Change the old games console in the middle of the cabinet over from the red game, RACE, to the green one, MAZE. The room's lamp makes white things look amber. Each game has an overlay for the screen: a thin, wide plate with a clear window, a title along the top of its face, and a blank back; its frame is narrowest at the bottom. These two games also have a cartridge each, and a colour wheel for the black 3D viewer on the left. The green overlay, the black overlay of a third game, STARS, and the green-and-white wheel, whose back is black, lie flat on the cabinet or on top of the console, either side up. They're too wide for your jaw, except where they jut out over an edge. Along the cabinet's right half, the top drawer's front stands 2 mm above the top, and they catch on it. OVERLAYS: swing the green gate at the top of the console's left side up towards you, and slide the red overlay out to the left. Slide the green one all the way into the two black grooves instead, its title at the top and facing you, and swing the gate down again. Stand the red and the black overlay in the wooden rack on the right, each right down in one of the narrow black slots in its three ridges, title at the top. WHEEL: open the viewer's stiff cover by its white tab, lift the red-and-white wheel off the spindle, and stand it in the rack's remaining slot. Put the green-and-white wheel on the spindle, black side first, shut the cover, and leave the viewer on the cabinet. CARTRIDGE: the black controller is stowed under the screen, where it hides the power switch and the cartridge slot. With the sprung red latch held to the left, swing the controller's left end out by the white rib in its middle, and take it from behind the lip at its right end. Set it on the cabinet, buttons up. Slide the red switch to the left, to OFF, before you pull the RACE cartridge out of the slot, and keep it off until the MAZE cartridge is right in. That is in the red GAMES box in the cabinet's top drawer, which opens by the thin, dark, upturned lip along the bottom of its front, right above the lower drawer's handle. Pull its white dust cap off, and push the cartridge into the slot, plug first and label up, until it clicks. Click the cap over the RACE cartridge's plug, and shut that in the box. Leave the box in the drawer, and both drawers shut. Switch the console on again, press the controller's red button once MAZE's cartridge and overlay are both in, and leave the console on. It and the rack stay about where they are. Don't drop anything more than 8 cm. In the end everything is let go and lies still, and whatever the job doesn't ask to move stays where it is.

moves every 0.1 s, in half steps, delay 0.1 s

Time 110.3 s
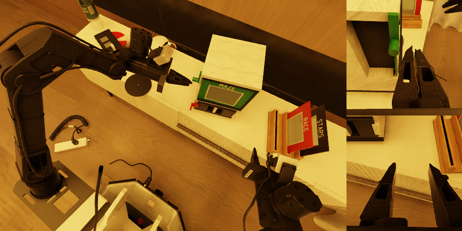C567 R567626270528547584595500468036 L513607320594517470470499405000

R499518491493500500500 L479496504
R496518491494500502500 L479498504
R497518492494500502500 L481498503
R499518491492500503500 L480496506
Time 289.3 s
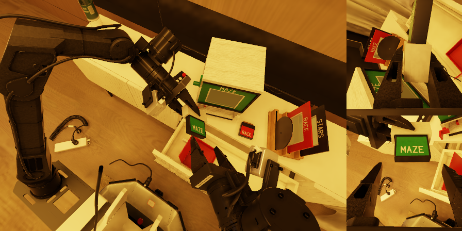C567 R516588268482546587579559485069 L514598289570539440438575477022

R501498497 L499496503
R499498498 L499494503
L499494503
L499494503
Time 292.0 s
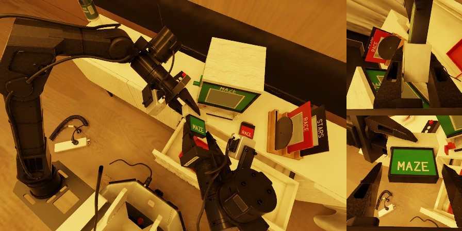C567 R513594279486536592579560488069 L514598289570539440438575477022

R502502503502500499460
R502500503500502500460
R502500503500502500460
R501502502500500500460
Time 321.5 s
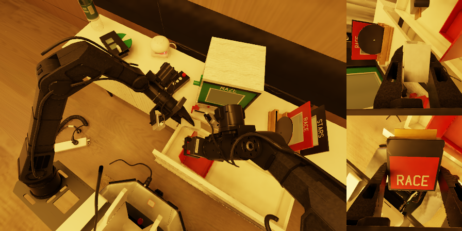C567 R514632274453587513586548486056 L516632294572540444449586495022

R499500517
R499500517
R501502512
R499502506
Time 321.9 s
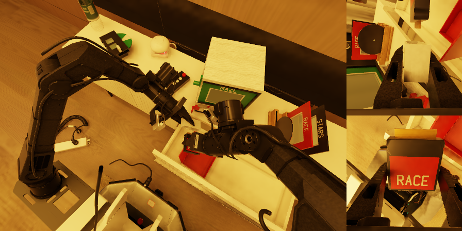C567 R513632276453587513586549486056 L516632294572540444449586495022

hold
hold
hold
hold
R503494505493498500490
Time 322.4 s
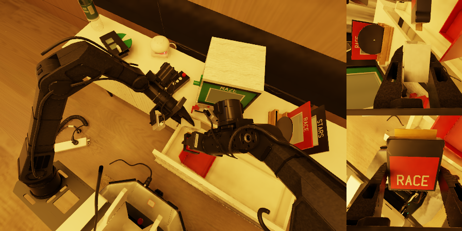C567 R513632277453587513586549486056 L516632294572540444449586495022

R506492508486496500490
R506498513490498499490
R503506515493498500490
R501504512490496499490
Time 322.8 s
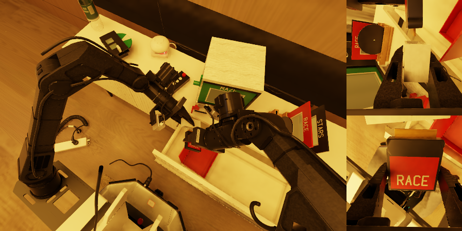C567 R514631278453588506586548484056 L516632294572540444449586495022

R501504512491498501490
R499506513
R499508510
R500504507
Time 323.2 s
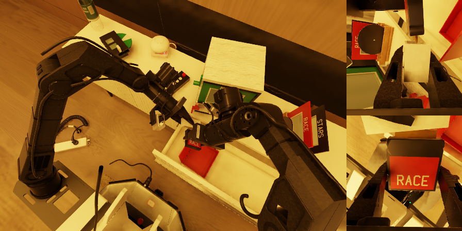C567 R515631280452588501586547483056 L516632294572540444449586495022

hold
hold
hold
hold
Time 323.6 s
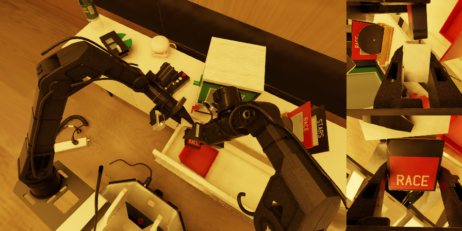C567 R514632280452588501586547483056 L516632294572540444449586495022

R496496501501498497490
R492492503
R492494503
R491496501
R494500499
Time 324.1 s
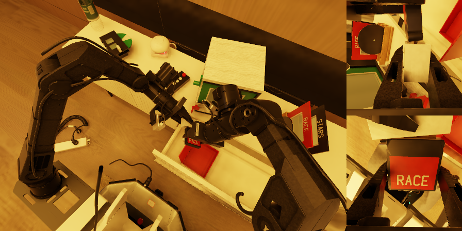C567 R514630281453588501587547484056 L516632294572540444449586495022

R494500499
R494500499
R494500499
R496500498
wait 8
R499500503
R501502509
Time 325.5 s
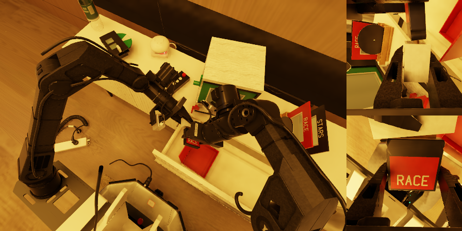C567 R513630281453588501587547484056 L516632294572540444449586495022

R501500512
R501502512
R501500509
R504500509
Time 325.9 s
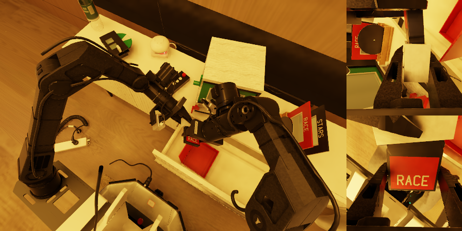C567 R513630283453588501587547484056 L516632294572540444449586495022

R504500509
R505500511
R503500512
R503502512
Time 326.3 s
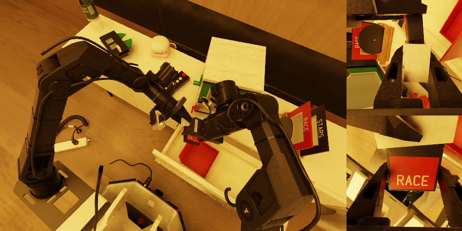C567 R514630283453588500587546484056 L516632294573540444449586496022

R503502515503502501490
R501500516504502499490
R500500514507504500490 L499500496
R497498514507504500490 L499500496
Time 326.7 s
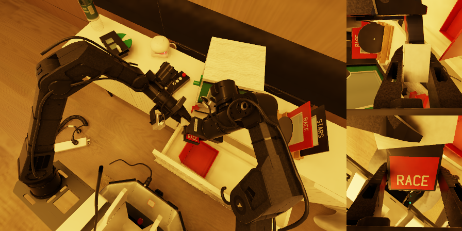C567 R513630284453588501587547484056 L516632295573540444449586496022

R495498518507504500490 L499500496
R497496517507502500490 L499500496
R497496514507502500490 L500500493
R497496514507502500490 L500500493
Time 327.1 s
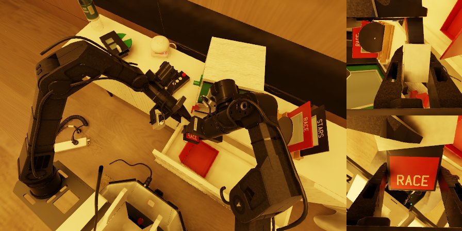C567 R513630285453588502587546482056 L516632295573540445450586496022

R497496514507500500490 L500500493
R500500500500500500490 L500500493
L500502493
L500502493
L500500493
L500500493
L500500493
L500500493
L500500493
L500500493
L500500493
L500502493
L500500493
L499500496
R499500503 L499500496
L499500496
L499500496
L499500496
R499500510 L499498496
R500500507503500501490 L499500496
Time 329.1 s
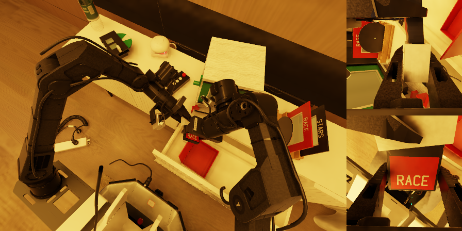C567 R513630284453588502587546482056 L516632295573540445450586496022

R500500507 L499500496
R500500507 L499500496
R501500509 L501498494
R501500509 L501498494
R500500500 L499498496
L499498496
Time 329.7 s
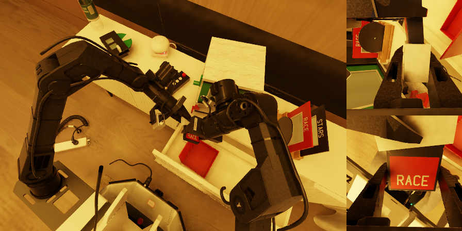C567 R513630285453588502587546482056 L516632295573540445450586496022

L501500494
L501500494
L499498496
L499498496
L501498494
L501500494
L499498496
L499498496
L501498494
L501500494
R502500503503498501490 L499500496
R503502501506500501490 L499498496
R504502499511502502490 L499498496
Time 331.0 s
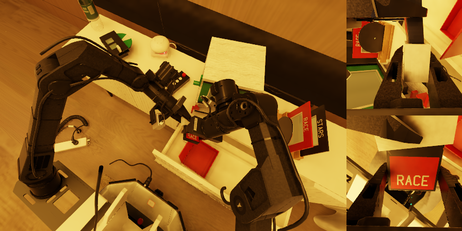C567 R513630285453588502587547483056 L516632295573540445450586496022

R504504499518502502490 L501498494
R507500496523502502490 L502496489
R507498496524500503490 L502494489
R507496493521500503490 L502494489
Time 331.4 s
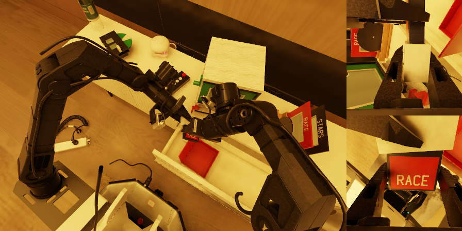C567 R513632286452587513586549490056 L515632295572541444449586496022

R507496488508500502490 L502496499
R506496491
R504498492
R504500492
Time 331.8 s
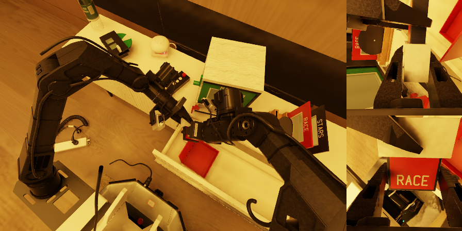C567 R513631286451586517586550493056 L515632294572540444449586496022

R504500492
R506498494
R504498495
R504500492
R504500492
R504500492
R504500492
R504502492
R504502492
R504500492
R503502491
R503502491
R504502492
R504500492
R505502489
R503500491
R504500492
R503500491
R503502491
R503502491
R503502491
R505502489
R506500494
R504500495
R504502495
R503502493
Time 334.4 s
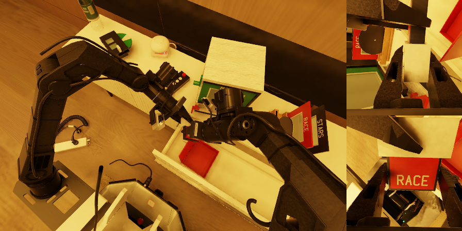C567 R513631286451586517586550493056 L515632294572540444449586496022

R504502507
R504502509
R505504511
R503504508 L501498494
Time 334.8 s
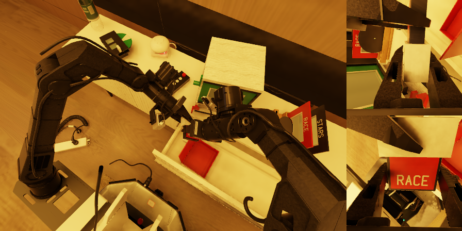C567 R513632287451586516586550493056 L516632295573540445449586496022

R506502508 L500498493
R504500509 L500498493
R504500509 L500498493
R504500509 L499498491
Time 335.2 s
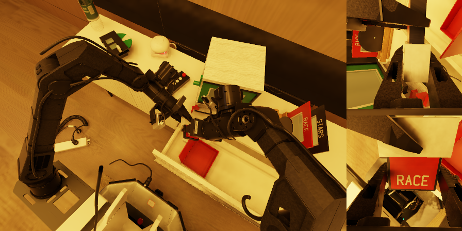C567 R513632287451586515586550493056 L516632295573541445449586496022

R504500509 L501498490
R504500509 L501498490
R500500500500500500490 L501498490
L501496490
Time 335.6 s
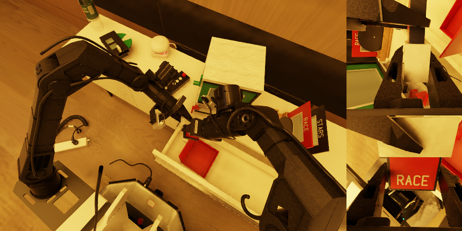C567 R513632288451586515586550493056 L516632296573541446449586496022

L501496490
L501496490
L501496490
L502496492
L502496492
L501496490
L501496490
L502496492
L502498492
L502496492
L501496490499502498525
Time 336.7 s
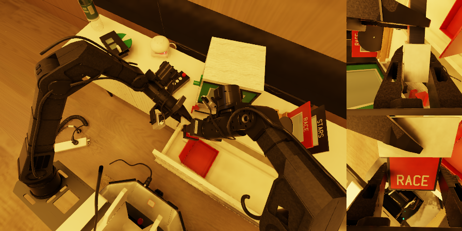C567 R513632287451586515586550493056 L516632295573541445449586496022

L501496490499502498525
L500500493500502500520
R499502488 L499502506
R501502490 L499502510
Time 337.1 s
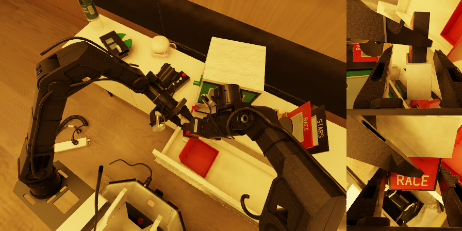C567 R513632288451586516586550493056 L516632293572539443449586496046

R499500496 L499502510
L499502510
R499500496 L499502510
R501500497 L499504510
R501500497 L480490528
R501500494 L459478546
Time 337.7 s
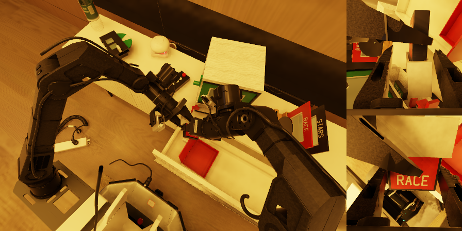C567 R513632289451586516586550493056 L514632293571539442449586496046

R501500494 L449468560504494499500
R501500494 L466474546504492499500
R501498494 L481488551499482510500
R501498494 L486498559495474518500
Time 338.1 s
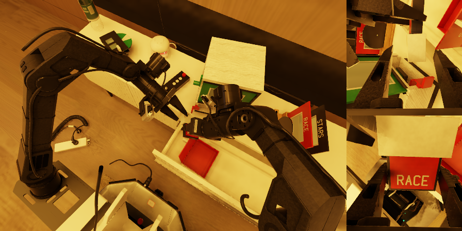C567 R513632288451586516586550493056 L507627301573540445447585492046

R512516485495506489490 L494504567494468521500
R522532476495514477490 L502502561493468519500
R530540466494516473490 L506504556493468519460
R531538463495516474490 L504506557493468519460
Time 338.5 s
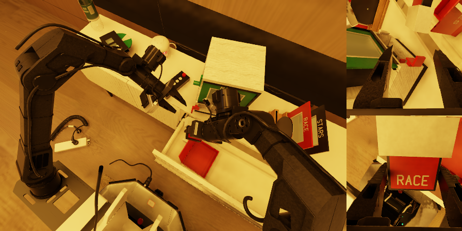C567 R518638286464592517591538484056 L507628311576548457438574473031

R532540462496516476490 L505508554492468517469
R532544462498516475490 L505510554489466517489
R531548460498518475490 L505510552489466517500
R527552458498520475490 L503512551491466515500
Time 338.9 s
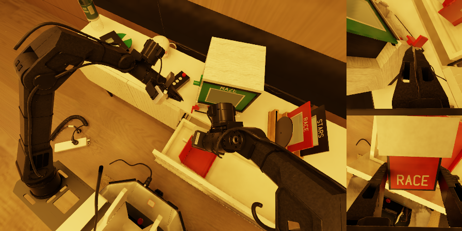C567 R525648280485597520593521471056 L508629319578554469438562452000

R520560458496520476490 L503512548491468515500
R510564457496518479490 L502512547490468514500
R501546468496510486490 L502508535494478509500
R491552472495508489490 L499508532496480508500
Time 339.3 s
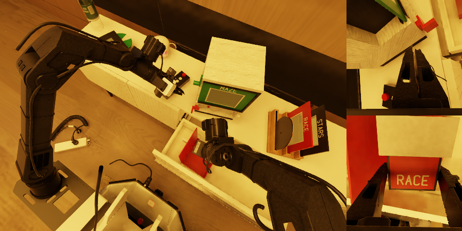C567 R529658274502598520590507458056 L509631326578559480444552436000

R488564474497514485490 L500510536492474510500
R486560476496512486490 L500508533494478509500
R486540476492502496490 L500510536494476509500
R491516487 L500510543491468511500
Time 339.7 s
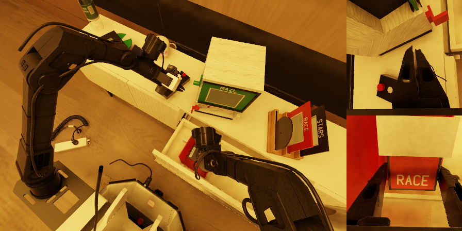C567 R528668271511598519587500450056 L510632330577563488452544424000

R497502495 L498512544489464512500
R499500496 L500512543488464510500
R498500494 L502510539488466510500
R499500496 L504510538488466510500
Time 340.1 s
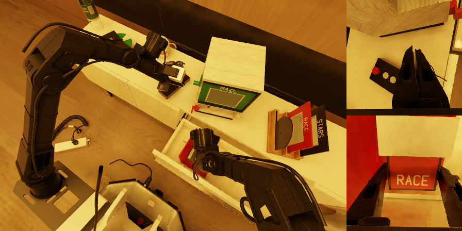C567 R528668271511598519587500450056 L510634337573568499470532410000

R499500496 L503510537488464508500
R499500496 L503510537490464507500
R498500494 L501512538490464507500
R498500494 L501512538490464507500
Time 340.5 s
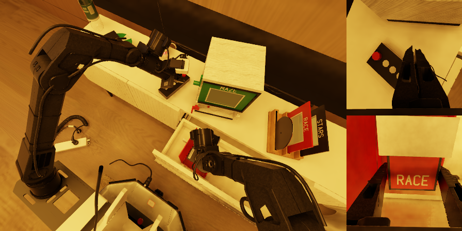C567 R528668271511598519587500450056 L511636343568572511493521403000

R499500496 L500512536490464507500
R498500497 L499512534490464507500
R499500496 L499512534491464504500
R499500496 L499512534491464504500
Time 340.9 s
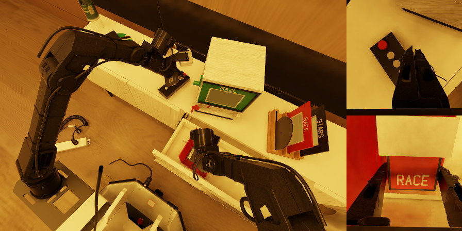C567 R528668271511598519587500450056 L511638349562576521517512402000

R499500496 L498512533491462504500
R499500496 L498512533491462504500
R499500496 L498512533492464503500
R499500496 L498514533495464503500
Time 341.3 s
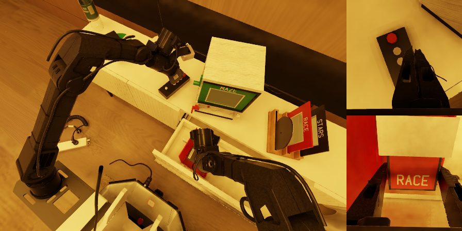C567 R528668271511598519587500450056 L511640353555579528539506408000

R499500496 L497510521497478502500
L498508518498480501500
L495506522497474502500
L497508521497476502500
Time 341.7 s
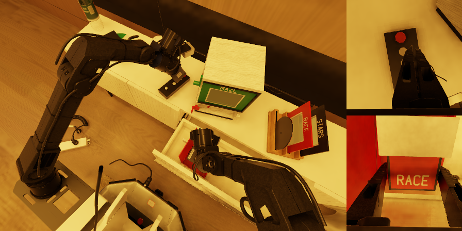C567 R527668271511598519587500450056 L510641357547581535558502418000

L496510519498478501500
L494510521498476501500
L494510521497476502500
L497508517498482501500
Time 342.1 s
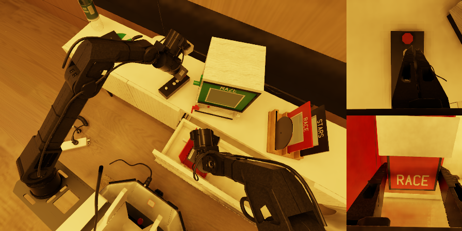C567 R528668271511598519587500450056 L510643359542582539568500427000

L496504512501492502500
L497502509
L497500509
L496502508
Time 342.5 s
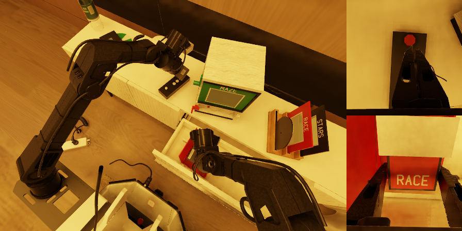C567 R527668271511598519587500450056 L511643360540582540572499430000

L496502508
L493502507
L493502507
L494502509
L494500509
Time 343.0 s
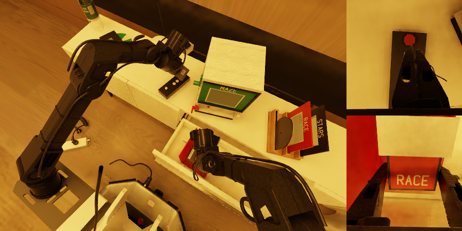C567 R527668271511598519587500450056 L510644360540583540572499430000

L494500509
L494500509
L494500509
L494500509
L494500509
L494500509
L494500509
L494500509
L497498507
L498500504
L498500504
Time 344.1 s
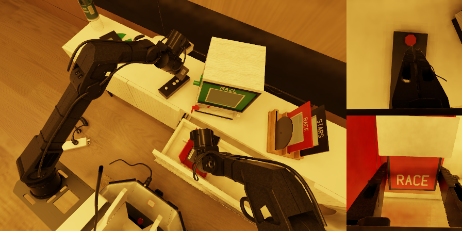C567 R527668271511598519587500450056 L510644360539583541572500431000

L498500504
hold
hold
L497502502
L497502502
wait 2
L499506506
L502512506
L503516508
L504516507
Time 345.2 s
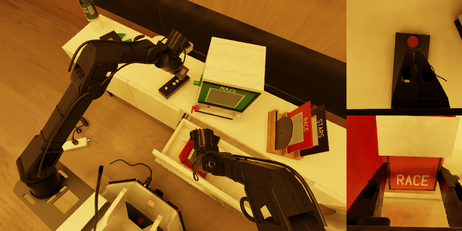C567 R527668271511598519587500450056 L510645361539583541572500431000

L503514508502500499500
L504512507
L503514505
L503518505
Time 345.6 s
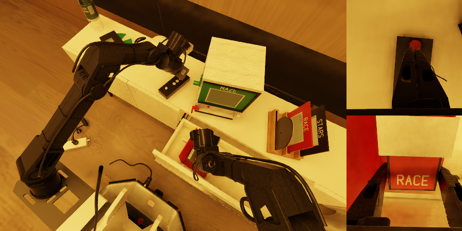C567 R527668271511598519587500450056 L511647363539582542573501431000

L503518505
L506514506
L506512506
L506512506
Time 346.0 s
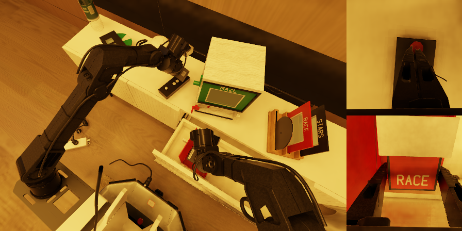C567 R527668271511598519587500450056 L511650364539582542573501431000

L504514502
L502514499
L500516500
L499516498
